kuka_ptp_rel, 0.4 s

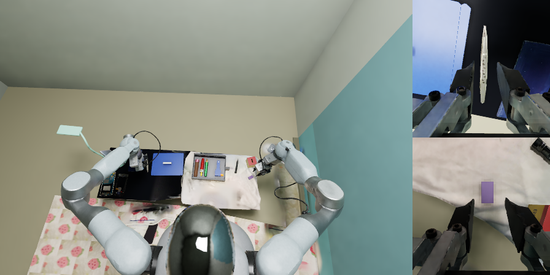R joints 9 42 -71 61 13 25 -64, 449 -294 75, -20 36 -91, 87 49 0, 31. L joints -17 -35 81 -69 41 -46 36, 478 422 75, 0 0 -100, -24 97 0, 22. Camera 73 -12 1376, 43 3 -90, 5 -100 -1

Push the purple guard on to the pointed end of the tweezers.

R: PTP_REL {A1 -4.47, A2 4.69, A3 -0.77, A4 -6.29, A5 -1.75, A6 1.95, A7 4.73}
R: GRIP(31.9)
L: GRIP(21.6)
